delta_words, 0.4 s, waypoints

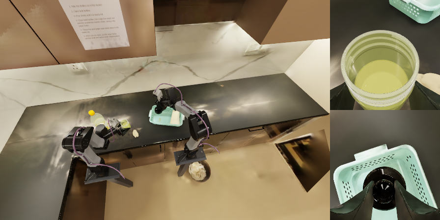R -60 814 606, -74 56 36, 43 0 90, 25. L -311 901 482, 72 13 68, 68 2 -73, 61. Camera 971, 0 82 57, 100 0 0

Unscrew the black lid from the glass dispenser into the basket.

R right 13 down 51 near 2 tipnear 1 cw 16 tipright 1 close 25 L left 9 down 38 near 1 tipnear 4 ccw 2 close 41
